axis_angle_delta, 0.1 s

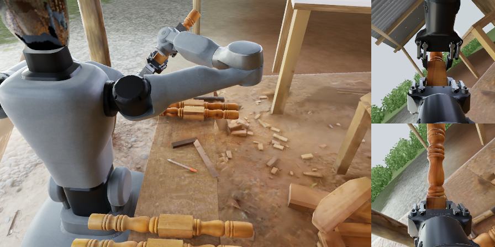R 617 -220 316, 87 18 -45, -16 -78 -61, 52. L 609 -200 295, 94 -31 17, -16 -79 -59, 56. Camera -623 -392 781, 80 5 -59, 6 -100 0

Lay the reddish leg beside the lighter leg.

right position: 0.0 -0.1 -0.1; rotation: -0.03 0.03 -1.00 0.1; gripper: 1.1
left position: 0.0 0.1 0.1; rotation: 0.53 0.84 0.02 0.4; gripper: 9.0
